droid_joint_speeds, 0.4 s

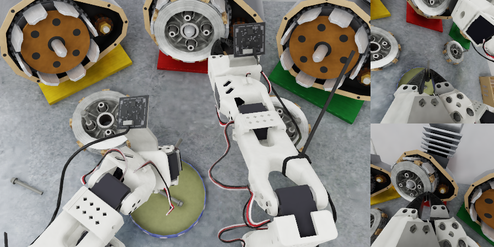R joints -13 2 30 -12 -88, 320 -71 127, 94 15 -31, 16 -99 -1, 0. L joints 29 -55 63 41 -51, 154 5 95, 57 -39 -72, -11 -91 40, 4. Camera -23 -2 567, 42 -1 -91, 2 -100 1

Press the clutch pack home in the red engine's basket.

[0.00, 0.09, -0.09, 0.00, 0.00, 1.00, 0.24, -0.72, 0.31, 0.93, -1.33, 1.00]
